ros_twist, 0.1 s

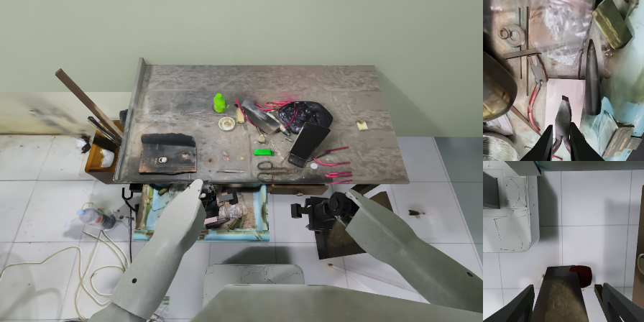R 330 -173 21, 1 26 -97, 100 -1 1, 59. L 363 178 3, -2 -1 -100, -98 -22 2, 15. Base. Head 0 66. Camera 162 60 879, 41 0 -91, 0 -100 0

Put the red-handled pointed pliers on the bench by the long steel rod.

right_twist: {linear: {x: 0.000, y: 0.000, z: 0.000}, angular: {x: 0.00, y: 0.00, z: 0.00}}
right_gripper: {position: 0.060}
left_twist: {linear: {x: 0.014, y: 0.002, z: 0.170}, angular: {x: 0.00, y: -0.09, z: -0.02}}
left_gripper: {position: 0.000}
cmd_vel: {linear: {x: 0.000, y: 0.000}, angular: {z: 0.00}}
head: {pan: 0.00, tilt: 0.00}
